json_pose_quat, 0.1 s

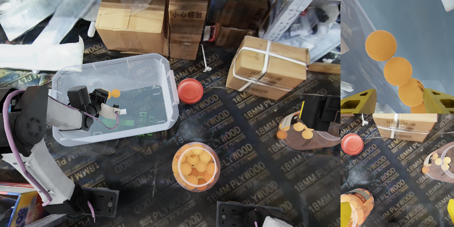R 276 -322 481, 45 -2 -89, -2 -100 1, 94. L 389 324 78, 63 0 -77, -74 32 -60, 47. Camera 142 0 844, 26 3 -96, 10 -100 0
{"right": {"position": [0.276, -0.322, 0.481], "rotation": [0.006, 0.972, -0.009, 0.233], "gripper": 0.094}, "left": {"position": [0.389, 0.324, 0.078], "rotation": [0.273, -0.552, 0.764, -0.195], "gripper": 0.047}}

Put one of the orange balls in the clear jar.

{"left": {"position": [0.400, 0.324, 0.068], "rotation": [0.284, -0.550, 0.763, -0.187], "gripper": 0.046}}
